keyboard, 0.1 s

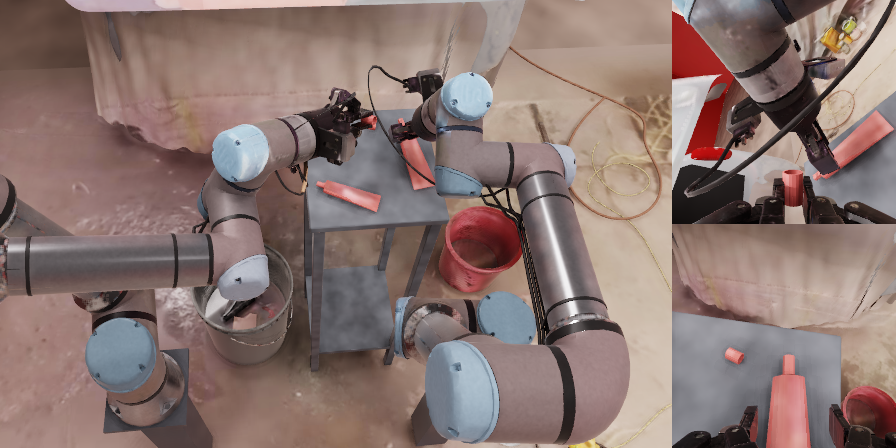R 201 946 813, -12 87 47, 97 -1 26, 61. L 83 805 725, 64 43 63, -3 84 -54, 16. Camera 1892, 4 85 53, 100 -4 0

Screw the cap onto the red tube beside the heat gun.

L> x16
